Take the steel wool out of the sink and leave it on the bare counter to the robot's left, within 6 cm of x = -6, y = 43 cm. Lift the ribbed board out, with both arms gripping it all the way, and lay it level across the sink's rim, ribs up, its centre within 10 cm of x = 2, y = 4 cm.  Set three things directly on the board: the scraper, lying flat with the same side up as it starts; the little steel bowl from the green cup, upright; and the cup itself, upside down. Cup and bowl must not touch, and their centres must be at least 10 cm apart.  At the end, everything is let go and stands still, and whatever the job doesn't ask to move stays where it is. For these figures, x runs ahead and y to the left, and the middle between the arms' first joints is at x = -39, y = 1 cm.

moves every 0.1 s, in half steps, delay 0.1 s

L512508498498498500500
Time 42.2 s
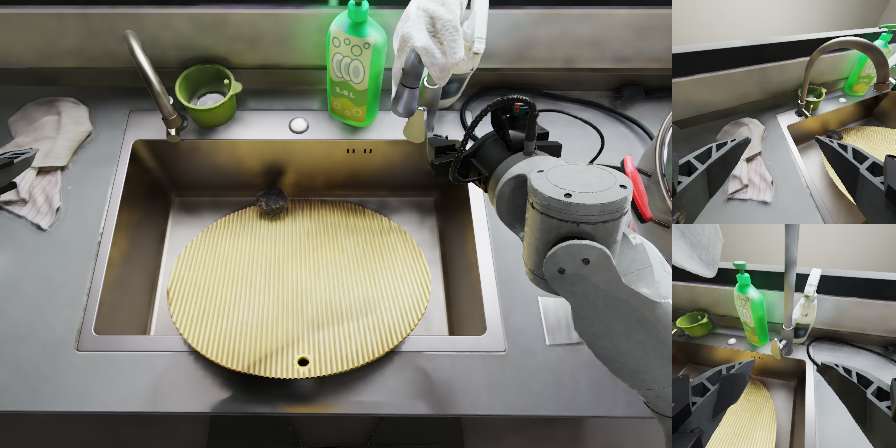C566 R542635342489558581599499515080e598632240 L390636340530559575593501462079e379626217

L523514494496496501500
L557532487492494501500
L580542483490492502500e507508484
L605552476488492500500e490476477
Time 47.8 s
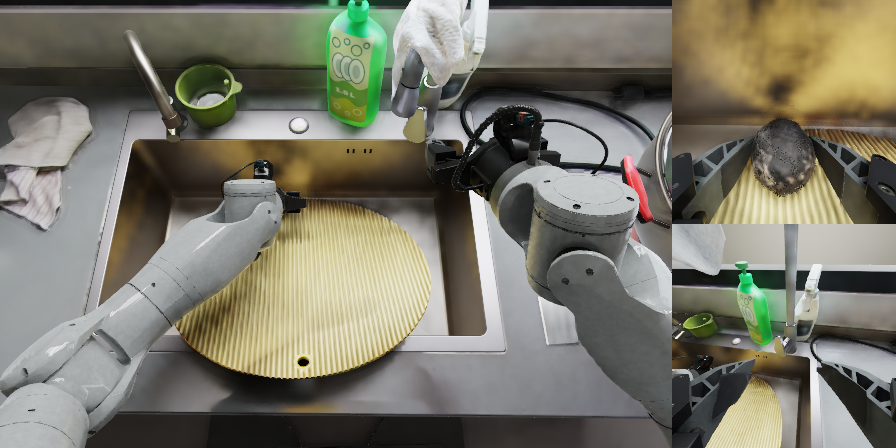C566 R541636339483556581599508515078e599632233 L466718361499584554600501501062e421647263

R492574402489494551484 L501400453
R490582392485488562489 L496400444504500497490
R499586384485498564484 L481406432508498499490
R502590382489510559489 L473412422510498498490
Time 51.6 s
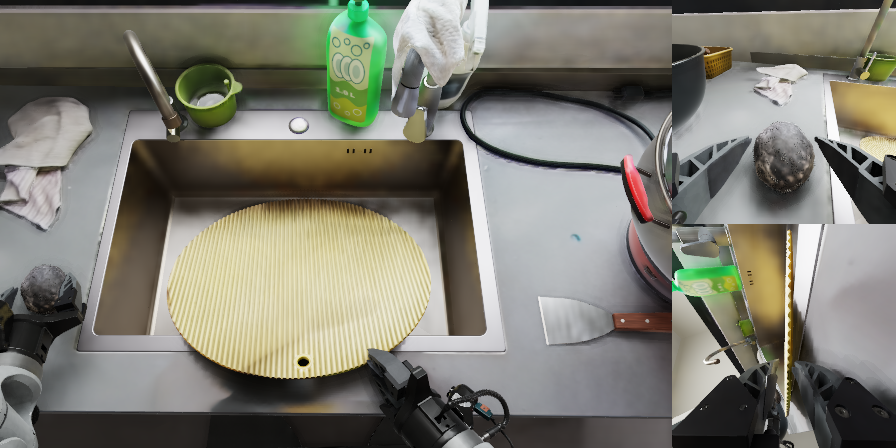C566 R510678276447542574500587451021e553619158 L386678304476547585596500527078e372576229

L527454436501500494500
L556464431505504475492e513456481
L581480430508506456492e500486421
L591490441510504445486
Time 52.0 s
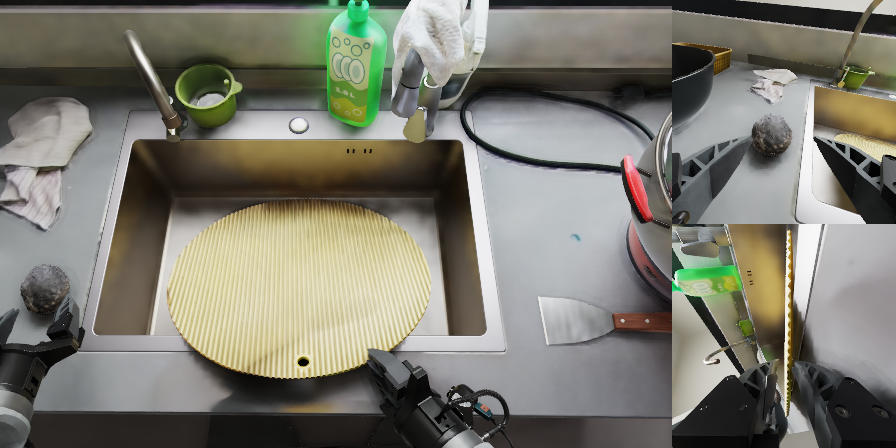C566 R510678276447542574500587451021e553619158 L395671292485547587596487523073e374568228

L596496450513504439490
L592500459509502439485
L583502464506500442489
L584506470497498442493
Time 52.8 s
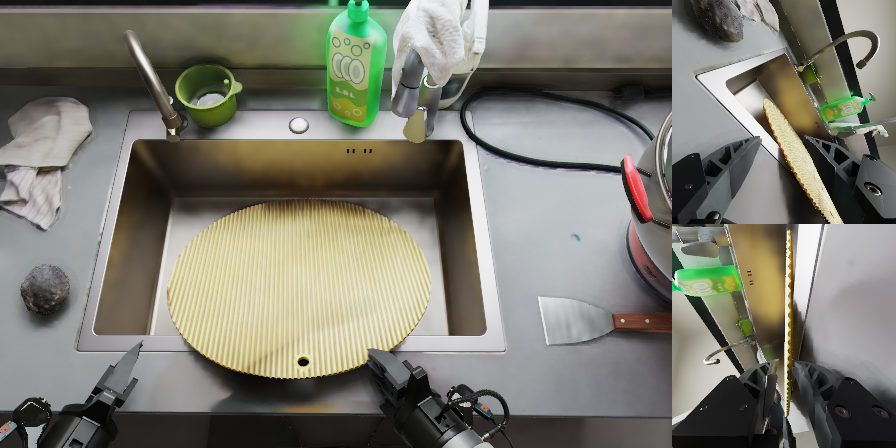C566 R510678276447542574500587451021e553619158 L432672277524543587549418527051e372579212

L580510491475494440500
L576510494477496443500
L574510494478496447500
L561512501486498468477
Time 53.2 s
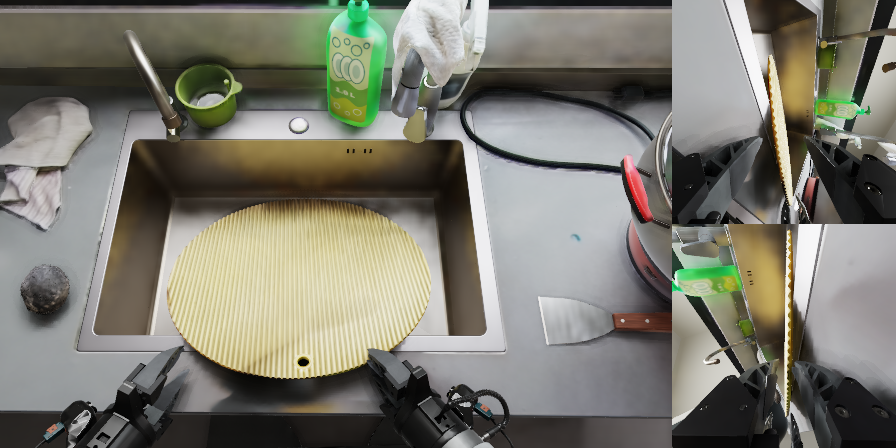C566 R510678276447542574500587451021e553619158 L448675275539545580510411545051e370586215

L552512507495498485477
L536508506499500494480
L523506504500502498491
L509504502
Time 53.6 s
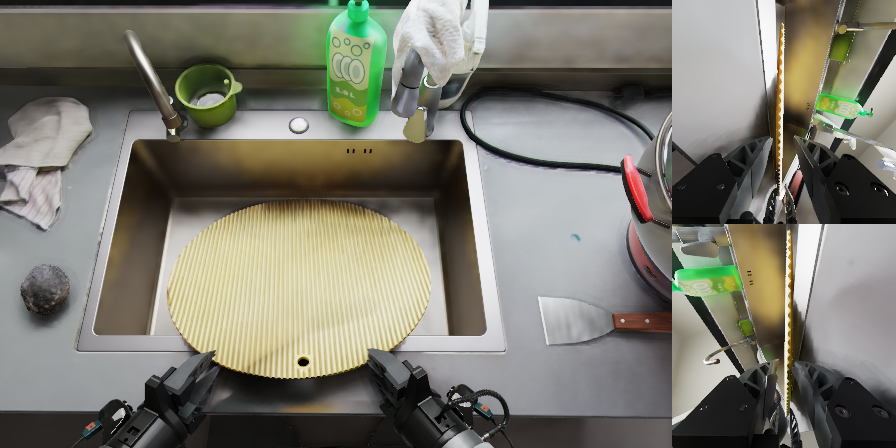C566 R510678276447542574500587451021e553619158 L457677275544544578499413549024e370594220

L504502501
hold
hold
hold
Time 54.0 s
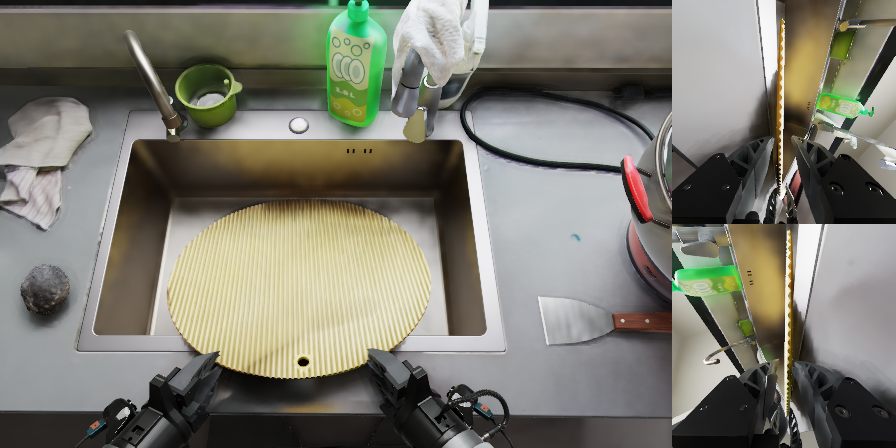C566 R510678276447542574500587451021e553619158 L458677275544544578500413549022e370596221

hold
R494500501 L502502502
R490500502 L507502503
R480504504 L518504507
R475506507 L526506507
R467506508 L534506510
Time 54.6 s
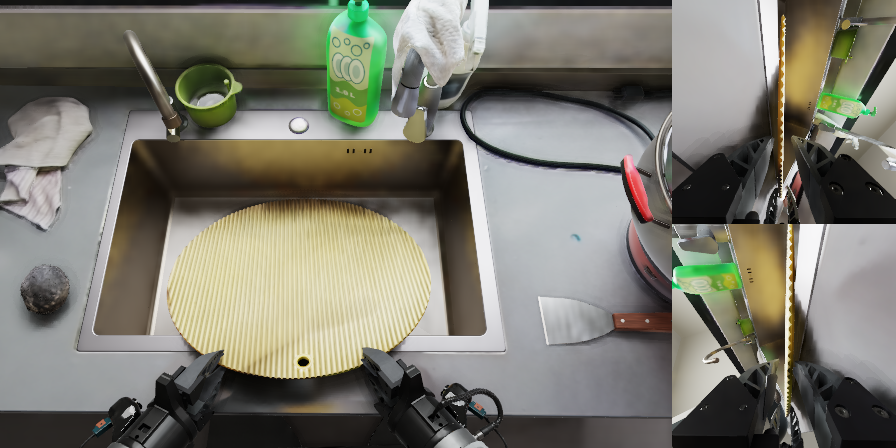C566 R507679277447541574500587451021e552620158 L460678276544544578500413549022e370599223

R461506509500502500500 L537508512498500502500
R463506507 L536506510
R467506506 L534502510
R476504504 L523502506
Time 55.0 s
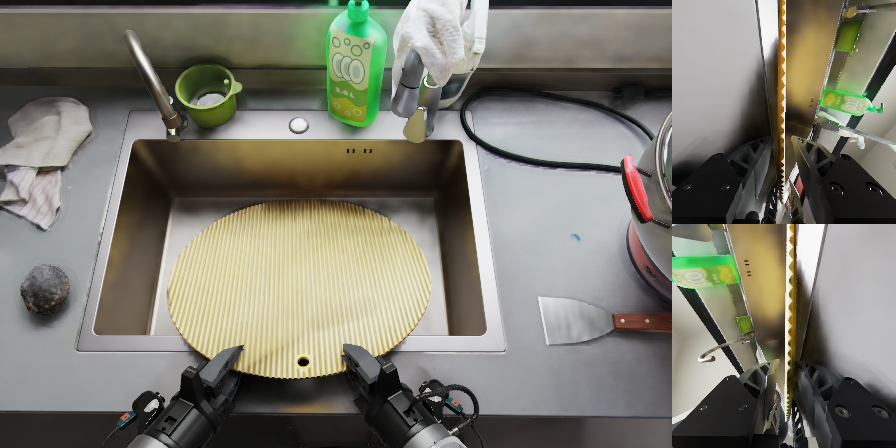C566 R500680278447541574500587451021e549623159 L467680278543545578501413550022e372607228

R484502503 L513502504
R494502501500502500479 L504502501500502500479
R498504500500502500479 L502500500500502500479
R500502500498500500491 L500500500500500500491
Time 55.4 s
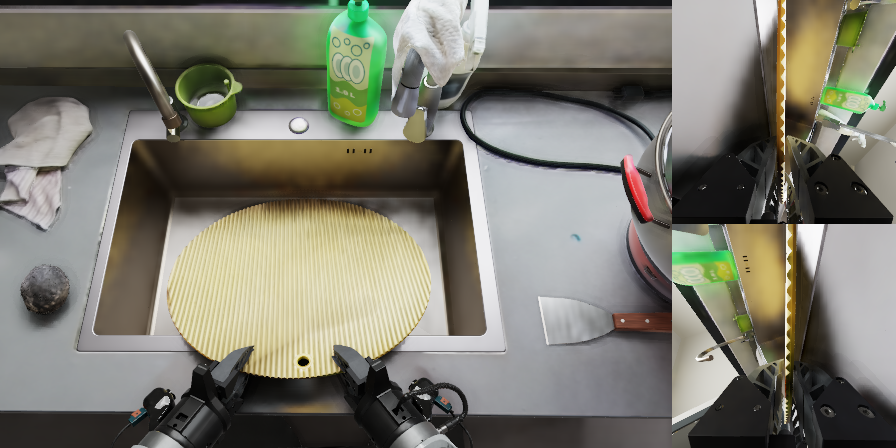C566 R498680279447541574499587451008e547624159 L469680279544545578501413550008e372610230

R500498502500500500495 L500500500500500500495
R500500502500500500495 L500500500500500500495
R500500500500500500495 L502500500500500500495
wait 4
R500496498 L500498498
R499494496504500499495 L501496496502500500495
R500486490508500499495 L500488490506500499495
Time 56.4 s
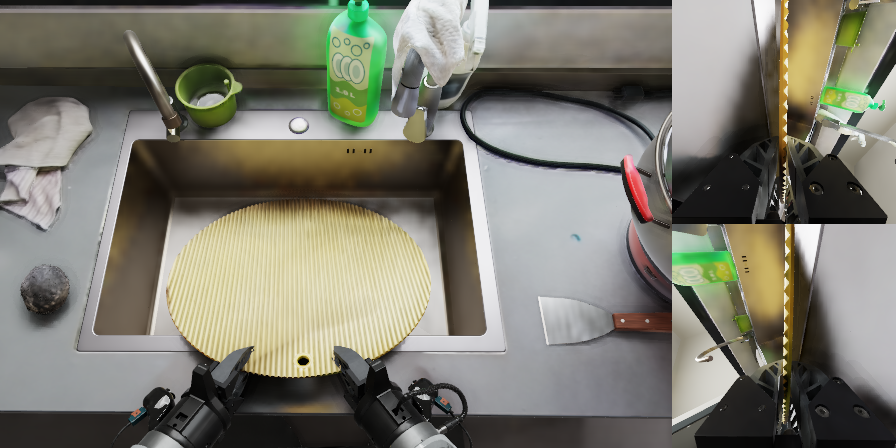C566 R498680279447541574499587451006e548624159 L469680279544545578501413549006e372610230

R499480486510500498495 L501482484510500498495
R501476484512500500495 L501478482514500499495
R501474484516500501495 L503476481518500499495
R501476482518500501495 L503478481520500498495
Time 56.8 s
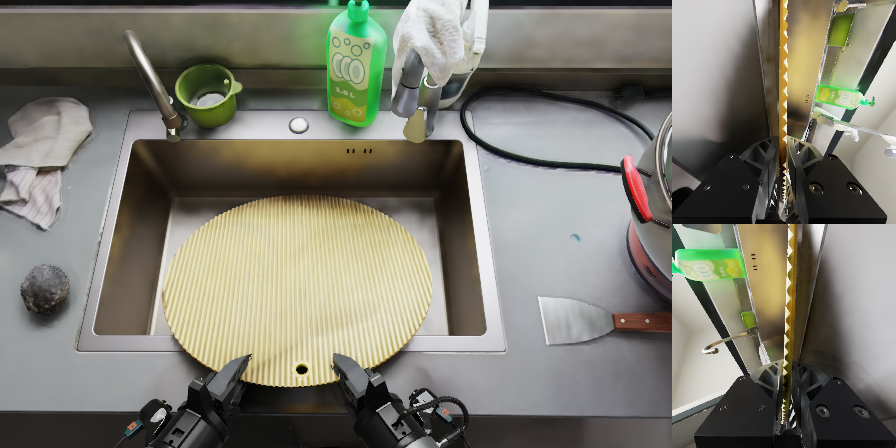C566 R498677275447536577501591458006e549619157 L469677276544539581501410543006e373611229

R500482480518500501495 L502482477520500498495
R500482480520502500495e528482499 L500484480522500500495
R501482482520502500495e531488500 L501484482522500500495
R499484486520500500495 L501486486520500500495
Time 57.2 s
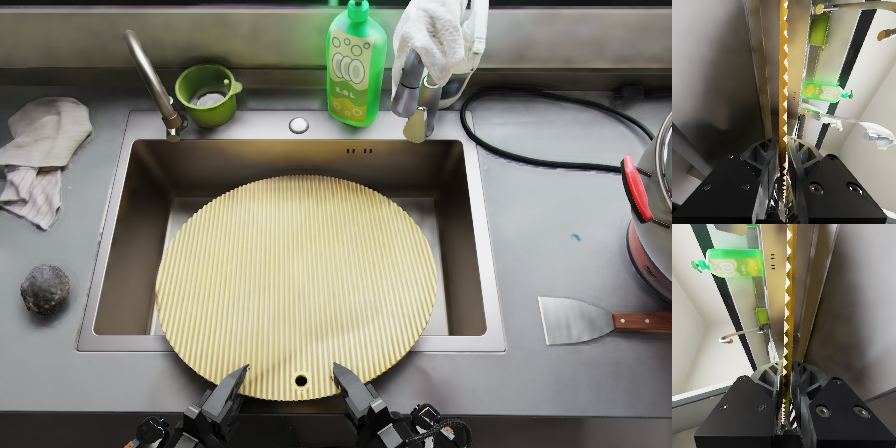C566 R498674271448525581501596471006e553615156 L469674271544527586500405530006e374615229

R500486490521500502495 L502486489522500500495e507520482
R501486494521500502495 L501486494522500500495e507520480
R500486498522500500495 L499486496522500500495
R501488504522500500495 L501490504522500500495
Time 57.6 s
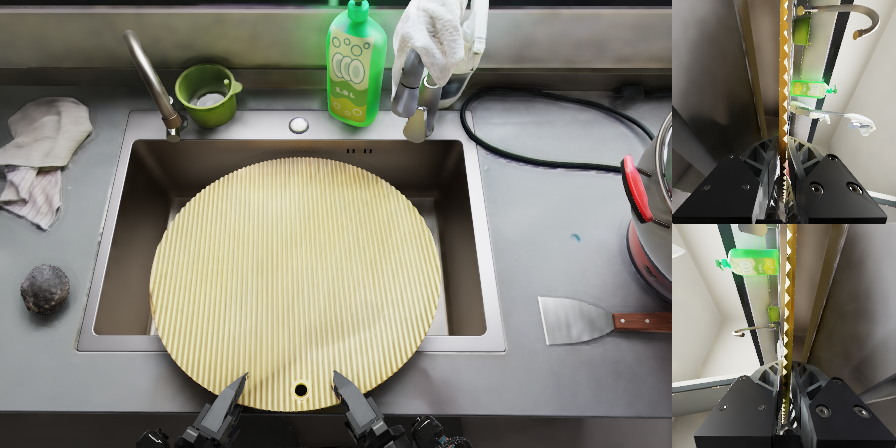C566 R498672269448514584500599484006e556616157 L469672269543515589500401517006e376620227

R500492510520500500495e515528516 L501492508522500500495
R499496518514500501495e515532517 L501498516516500499495
R498500525511500502495 L500500522512500500495
R501502526508500501495 L501502526508500499495e502506491
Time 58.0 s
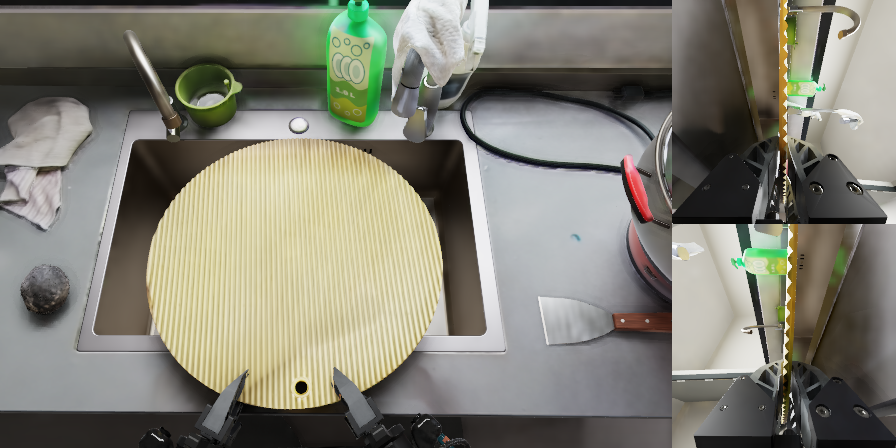C566 R498673270447505585501600495006e558621159 L469673271543506590501400506006e377624226

R501500526 L501502526506500499495e502504489
R500500520 L500500520
R499500516500500502495 L501502514
R500502512 L500504512502500498495
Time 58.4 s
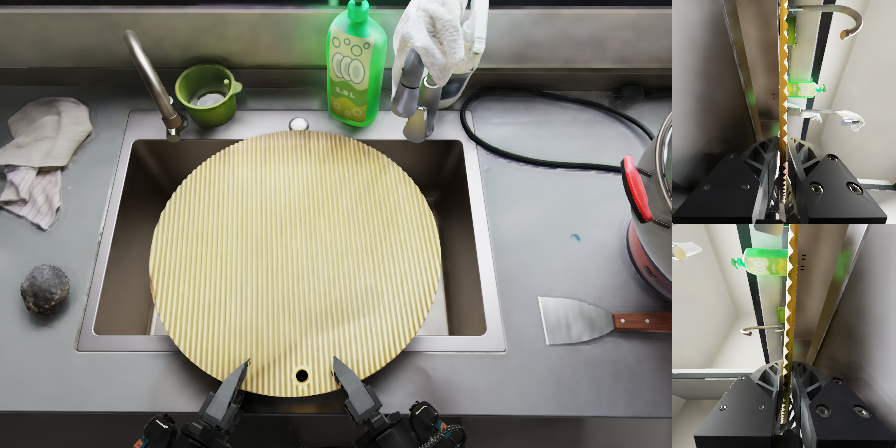C566 R498675274447504585501600496006e557625162 L469675274543505590501400505006e378625226

R502502510500500502495 L502504510500500498495
R501498508 L501500508
R501498508500502502495 L501500506500500500495
R501500506498502500495 L501502506
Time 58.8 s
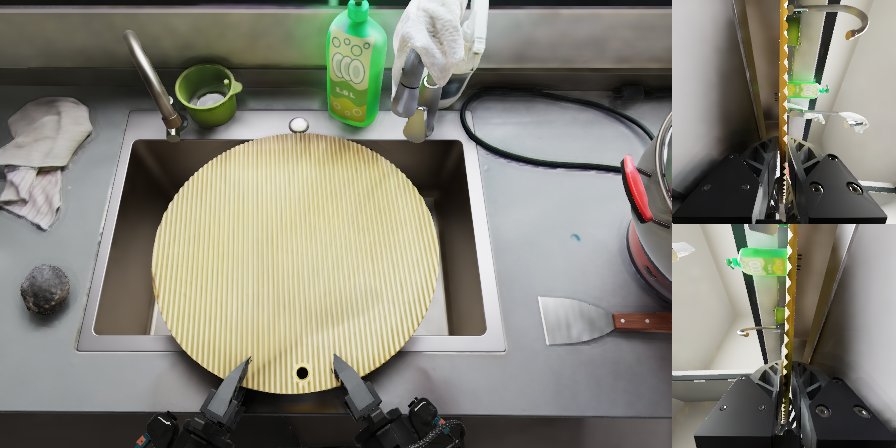C566 R498677275447505585501600495006e557627162 L469677275543506590501400507006e378625226

R501500506 L501502504500500498495e499498486
R501498506 L501500504e499498484
R501498504
R501498504
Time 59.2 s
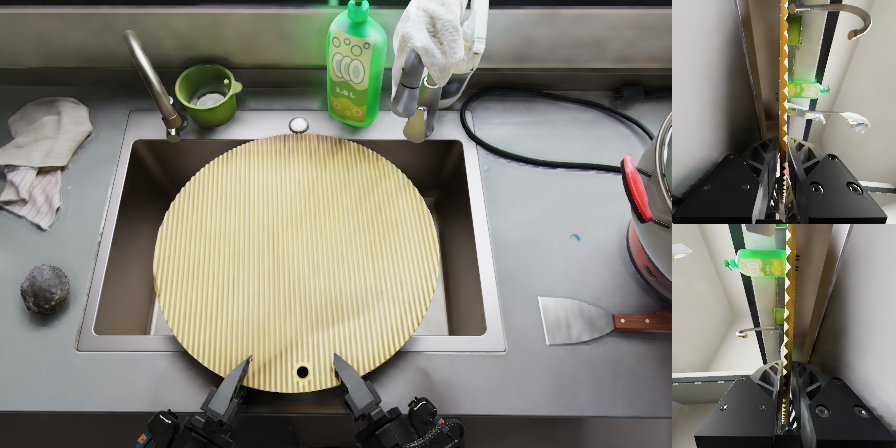C566 R498678276448506585501600494006e556627162 L469677276544506590500400507006e378625224

R501498504
R501498504
R501498504
R501498504
R501498504
R501498504
R501496504498500500514 L500500502498500500514
R499496506496500499500 L501500504496500503500
R501496504489500494507 L500496502491502506507
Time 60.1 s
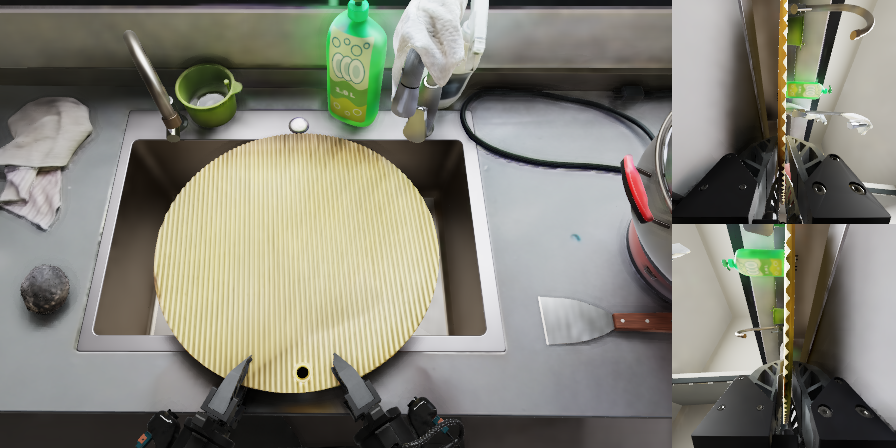C566 R498678276447507585501600492012e556626162 L469678276543508590501400509013e378624224

R505494503484500491500 L500498500485502507500
R510498498477500486504 L495504495476500511504
R515506493470500483500 L490508492470500516500
R518502487477500486505 L486506488474500513505
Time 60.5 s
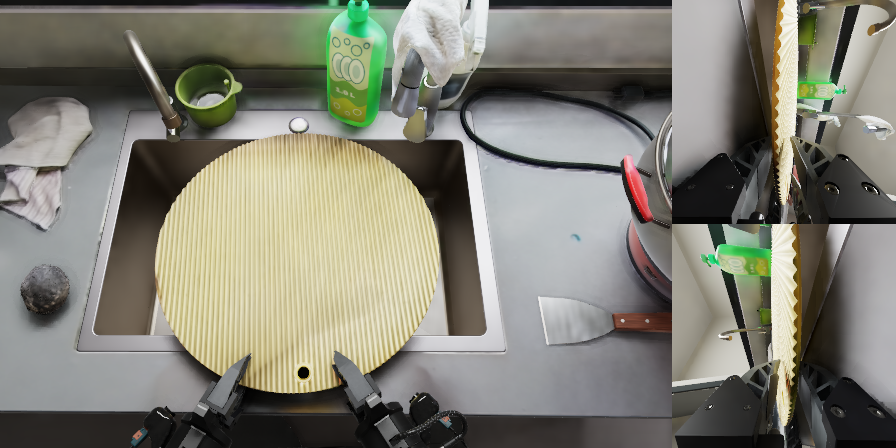C566 R499679276449524582510597478019e557623160 L469679276543523587508403522020e375619224

R521500484484500491500 L483502487481500510500e485460484
R526502477491500494500 L476504480489500506500e488462480
R531500472495500497500 L471502473492500503500
R539502466e538456495 L466504470494500503500
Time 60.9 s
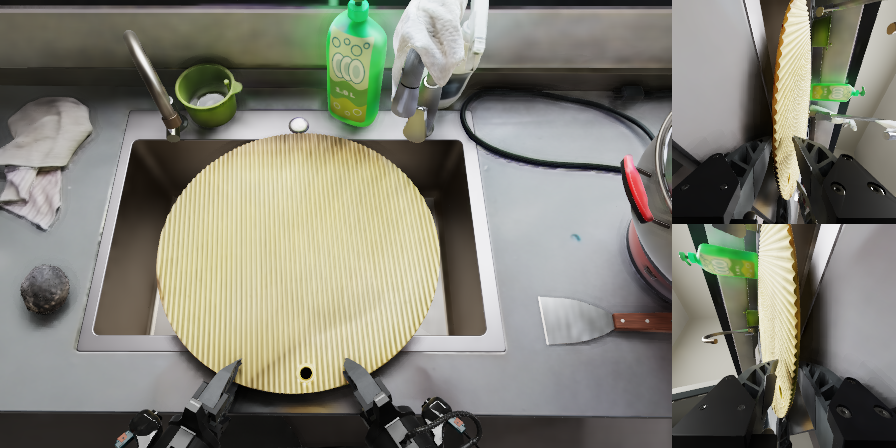C566 R503680272451535580515594468023e558616158 L465680273541535584513406532023e372611222

R543502468495500497500e540454497 L464504468494500501500
R562488474 L458490469
R583472485 L453476474
R599460498 L460444493500498500500
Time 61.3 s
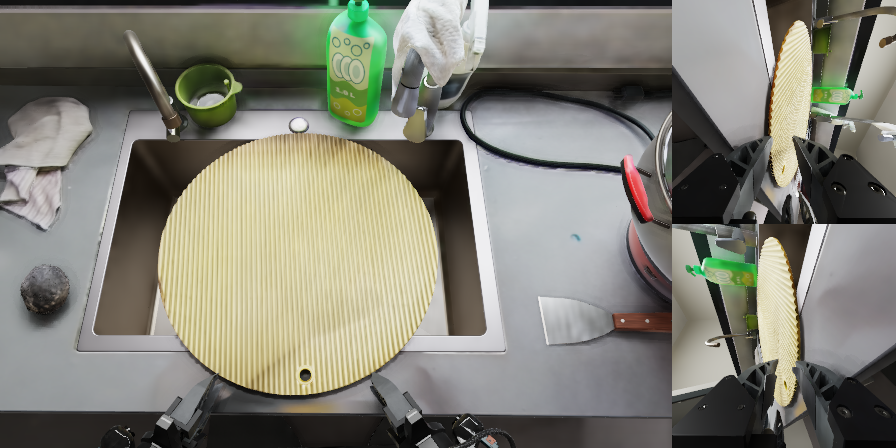C566 R514678268451536579515593467023e564607157 L457678268541536584513407534024e370601221

R608452511499500494500 L468418512506498497500
R611460528503506485500e454486482 L485432552513492494500
R614470546507514480500e448520485 L497460584517486495500
R615480560508516476500 L510474608517480495500
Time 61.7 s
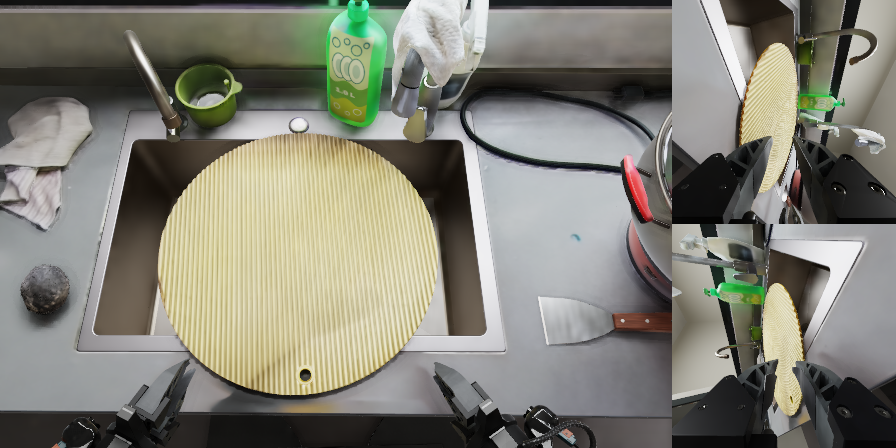C566 R535669272455538581519593467023e564601155 L451665274539530587509405528024e370590221

R612484569509516470500 L514486617512474498500
R614490568505518462500e476574513 L517488623504472501500
R616492564503520459500e470582516 L517488625497470505500
R611490553512532453500 L517484627496472503500
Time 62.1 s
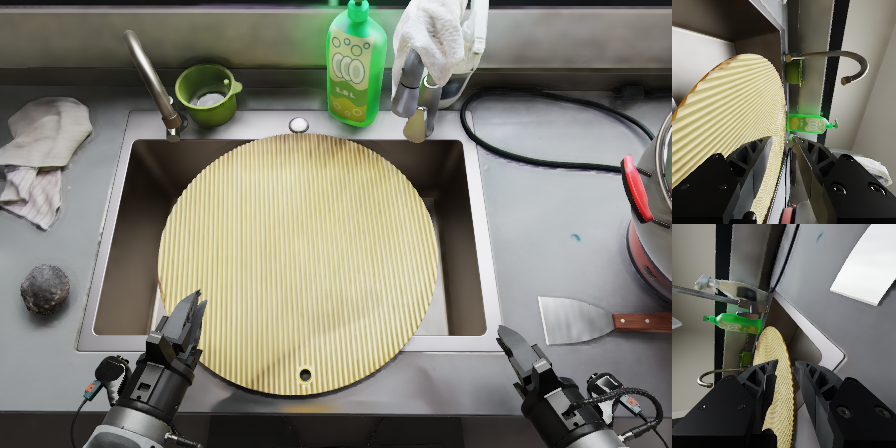C566 R558668284474543586536587467023e559611156 L453664298521526594505403526024e372608223

R603496538519540448500 L513484626496468501500e586684425
R566502518517552448506 L491504638492456503500e627706438
R544506506513560447506e383548514 L477504659496448503500e657702481
R523504502494564454507e386562533 L478508667498444500500e680682526
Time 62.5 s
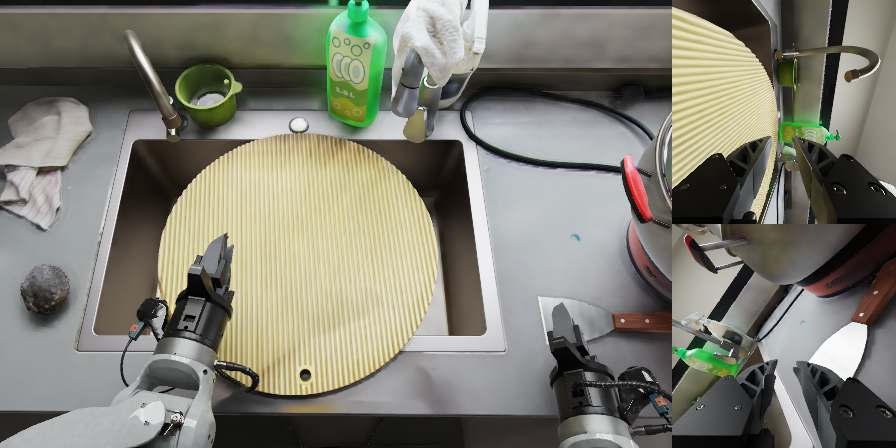C566 R579667290522535591559570459026e547622159 L461661318511526596503403525024e384633221

R523508502479572461500 L489508663498446498500e685644565
R531502502461562477509 L508506641499458496500e669592587
R543516500446552494507 L519506623500466498500
R565506498457530498512e523592591 L518512617498466500500
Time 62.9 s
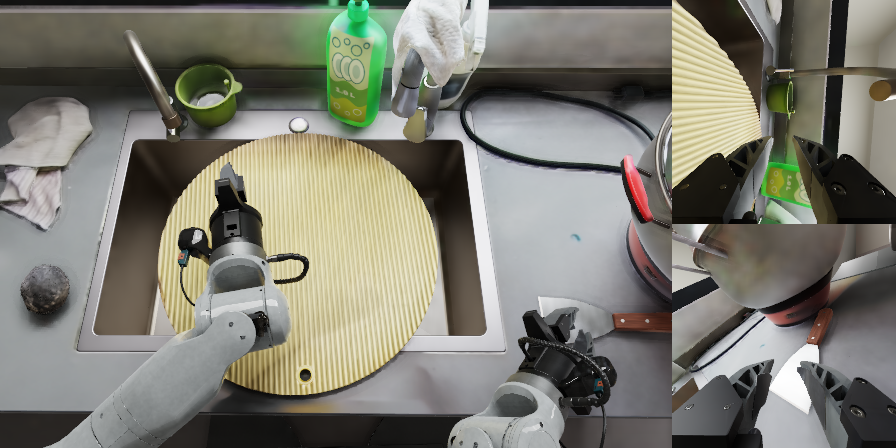C566 R587672287568543559546537420035e529638170 L459662347479525594494403525024e418658231

R577512498470510503509e556560559 L520508620500466500500e664506584
R570508491480506491508 L518512609498468498500e660486572
R549502489491512483500 L516514599496470499500
R519506494496508491500 L509512570498478498505
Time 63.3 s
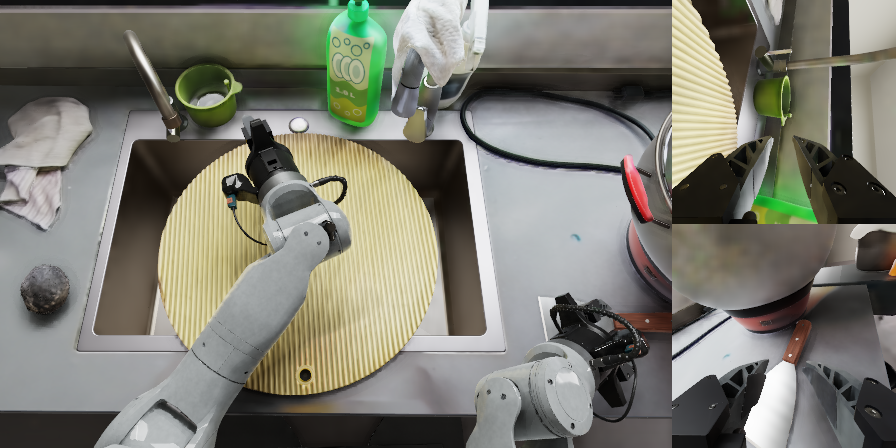C566 R600674286575551542538519409047e534650183 L463663370457525587489403522024e447659246

R504504497 L506508546498486498505e571468534
R502502498 L499510518496494499500
L499506506
L498502500
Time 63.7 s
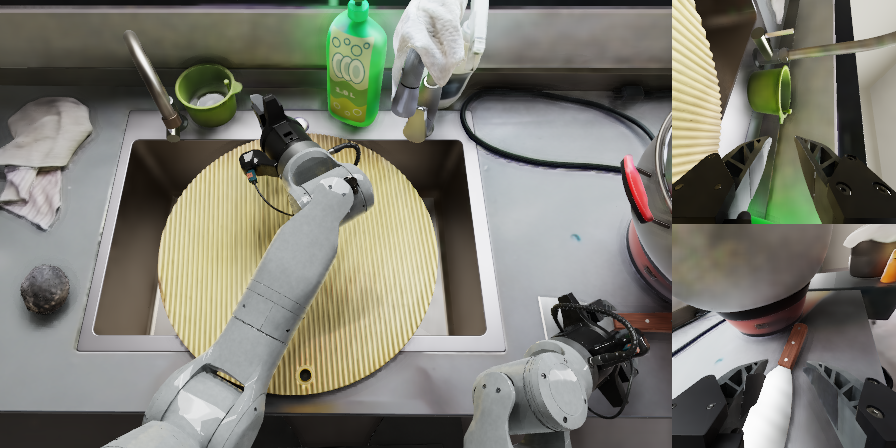C566 R601674286577549540536518409048e534651184 L465664378450526583487403522028e461653254

hold
hold
hold
hold
hold
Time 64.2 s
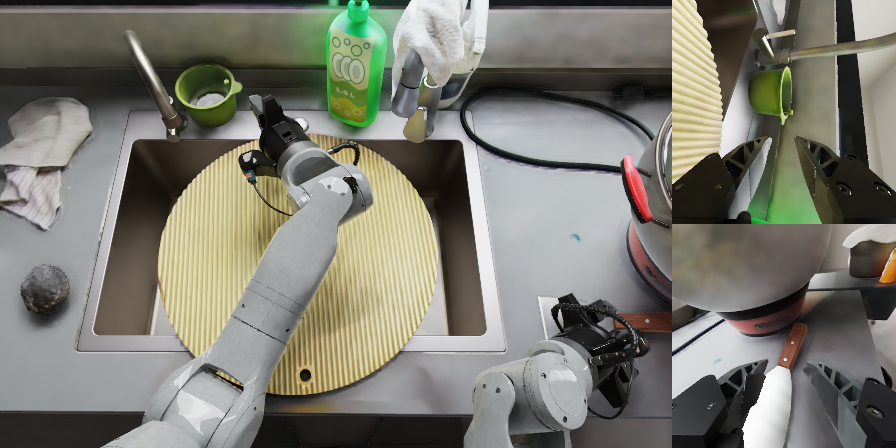C566 R601674286577549540536518408048e534651184 L464664378450527583486404523028e461653254

hold
R506504501 L495502505
R513508502 L488504512
R527516505 L475512529e518490509
R538520509500502498500 L463518543e520484519
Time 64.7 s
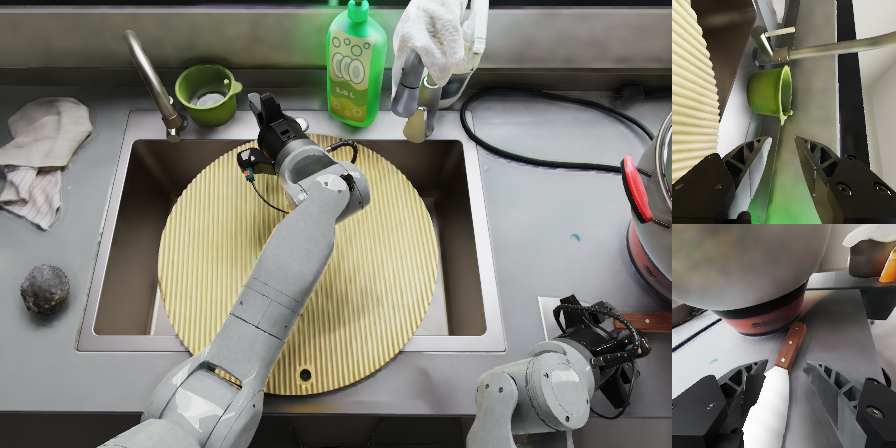C566 R603676286577550540536517408048e535651184 L463664381451526583487403522028e461653255

R545522510 L461524544
R541522515 L461520544500496500500
R535518514 L472514536
R527512513 L478514526
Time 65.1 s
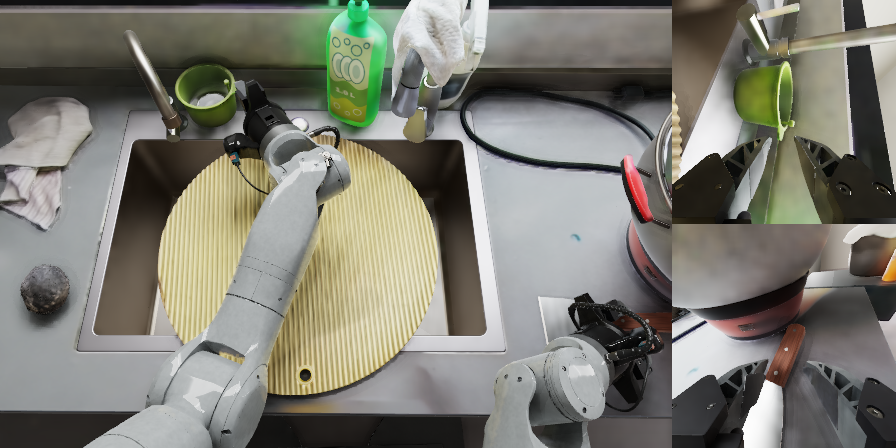C566 R611681288578549539535516408048e538653187 L456667389450525583487403522028e462649260

R516506511 L489508516
R510504508 L492504512
R505500505500500500460 L497504505500500500472
R503498504500500500460 L498504500500500500472
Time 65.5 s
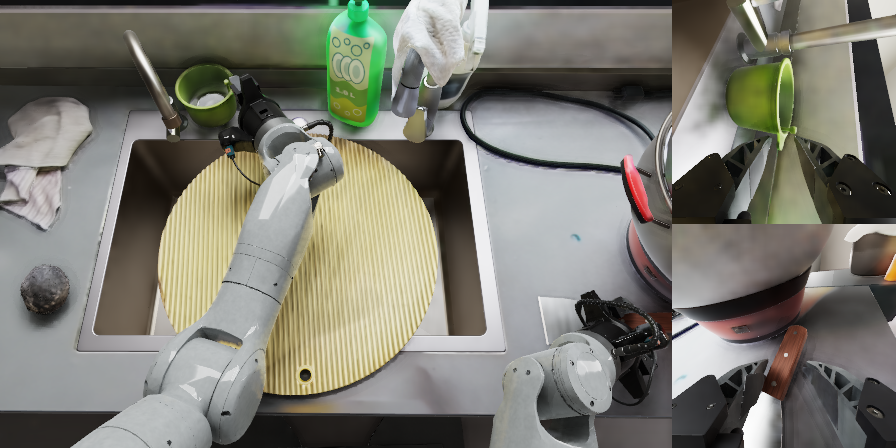C566 R614683289578549539535516408042e540654189 L454668392450525583487403522022e462647263

R500498502500500500465 L500504500498500500485
R500500500500500500474 L500506500
R500500500500500500474 L500506498
R500500500500500500474 L500506498
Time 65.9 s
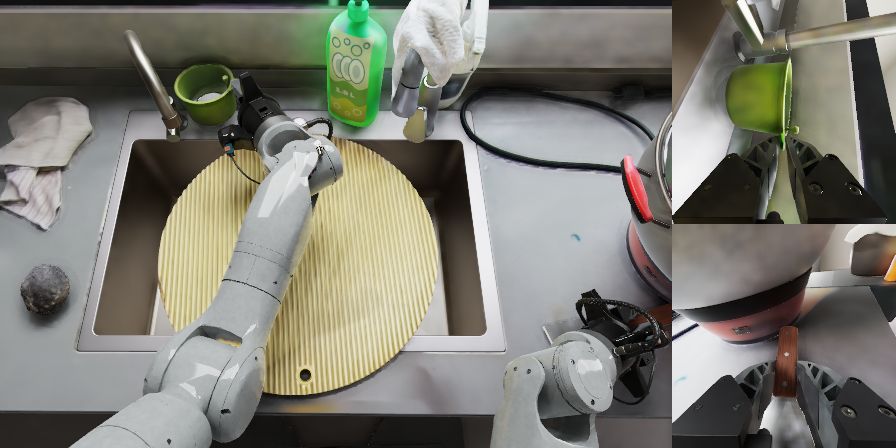C566 R614682290578549539535516408026e540655190 L454668393449525583487403521005e462647263

L500506498
L500506498e509500494
L500506498
L500506498
L500506498
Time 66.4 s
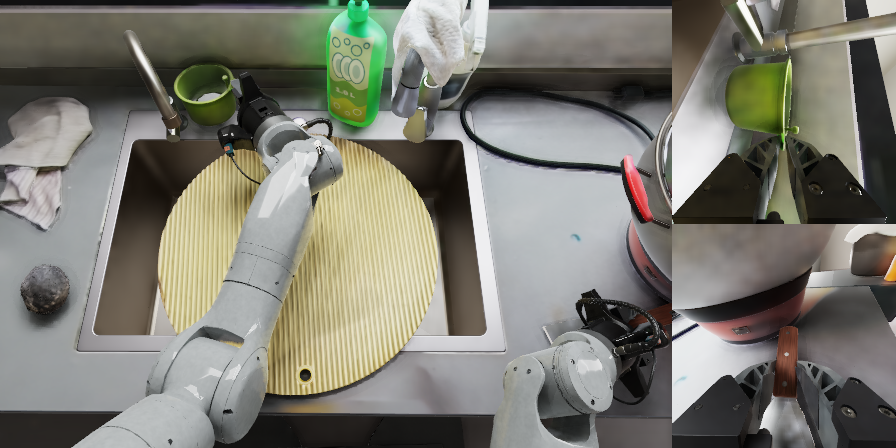C566 R614682290578549539535516408026e540655190 L454668393449525583488403522005e463647263

L500506498
L500506498
L500504498
R493494497 L502498498
R487488494 L503490495
R468472490502498500490 L508472490500504498496
R450462485 L514456485
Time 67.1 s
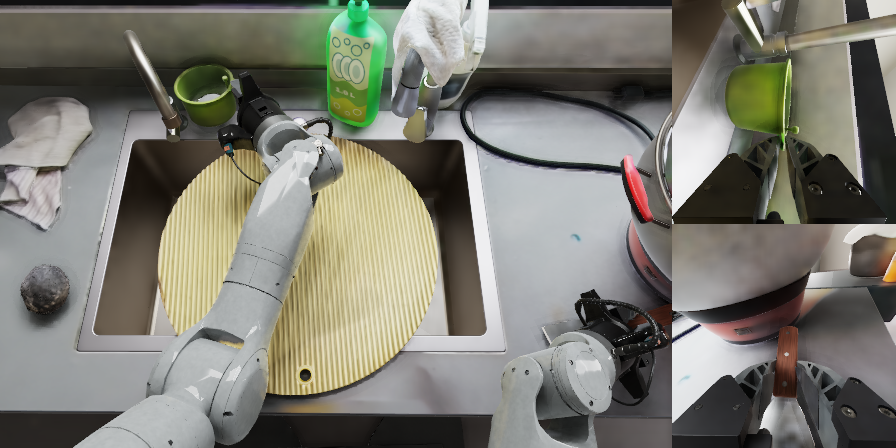C566 R612680289578549539535516408026e539654189 L454667392450527582487404523005e462648262

R425464504500484502490 L517452472504520501496
R409470527500470502490 L523456459506536501500
R398476543500462500490 L515464440507546503500
R394480552500458500490 L522468431506550501500
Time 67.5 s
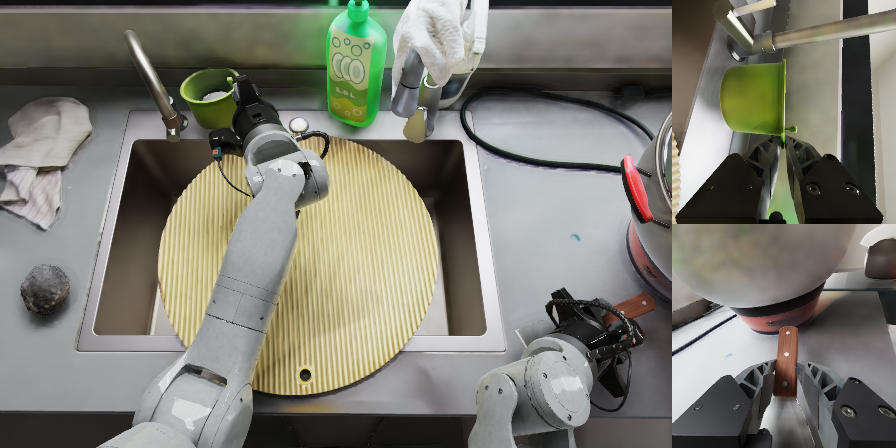C566 R597674291572549549547517413026e538651183 L458662385467527590490404526003e455655251

R386486556500456502490 L515474414507550503498
R384490556500456502490e548494493 L513478404509550504498
R384496552500458500490e549500503 L507484393507546507498e424514386
R385496552502458500490 L503486386507546507498e424500384
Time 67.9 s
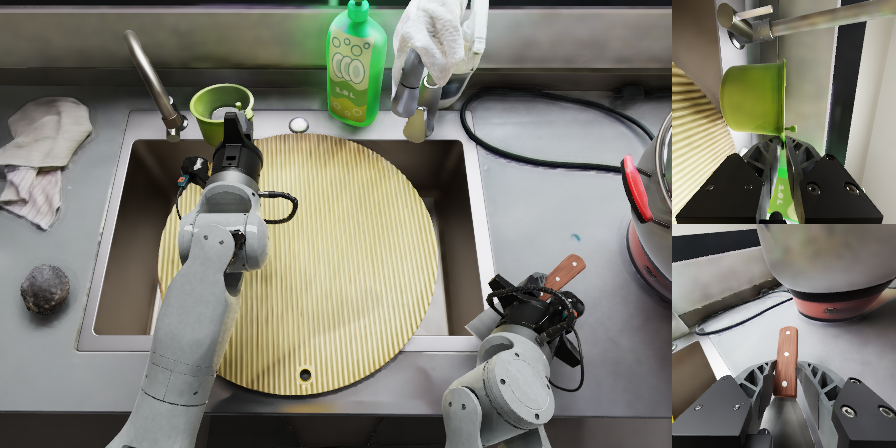C566 R575672302555549568571516431026e544649181 L463660367502525597501403525003e439662231

R384498556502458502490 L501488384505544507498
R386502556500458500490 L495492387504542511498
R383502560502456500490 L499492384503544516498
R382502565502456502490 L494496381501546518498
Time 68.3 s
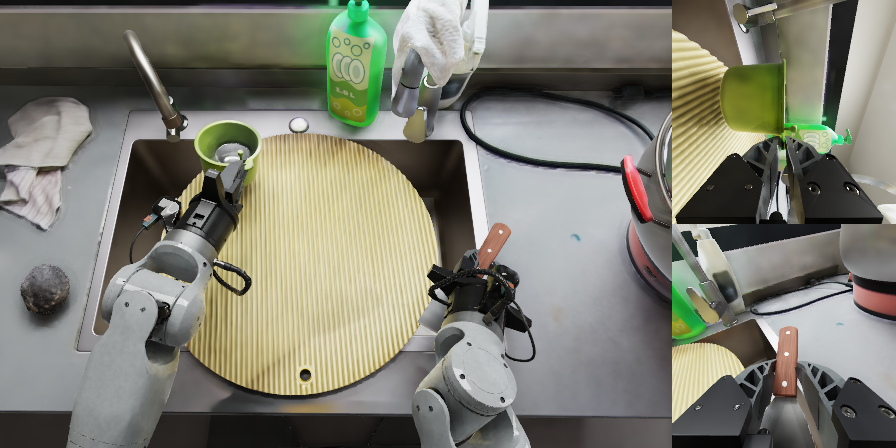C566 R552672313532549581588517455026e551652186 L465660344533525591514403522003e421658209

R391504561502458502490 L493496375502548520498
R401502557502462500490e533524569 L491498374500550522498
R425512544500474500490e525518558 L493500375498548525498
R442518537502482500490 L490500380499546527498
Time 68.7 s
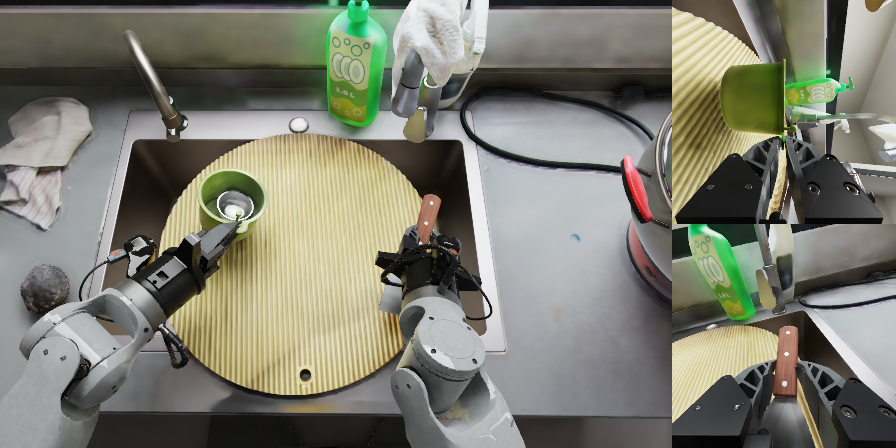C566 R532674325509549587597517481026e556656197 L464661317559533573534407515003e403644194

R462526525502490500490 L494500389498542523498
R477528517 L494500401500538520498
R485520509 L495498432501528514498
R487512506 L496496458500518510498
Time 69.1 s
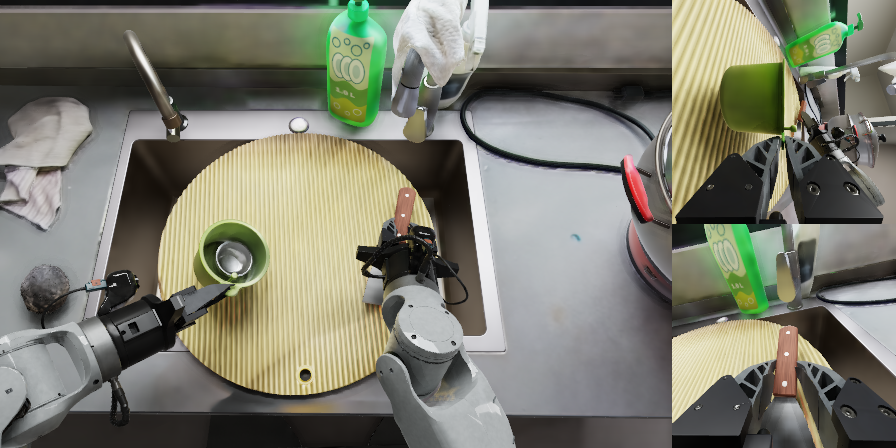C566 R525679329504549587598517486026e557658203 L463662296572544553550414504003e393630185

R492504503 L501494482501508506498
R494500501 L503492495e488484500
R496498501 L504494499e491488504
R496498501 L504494499
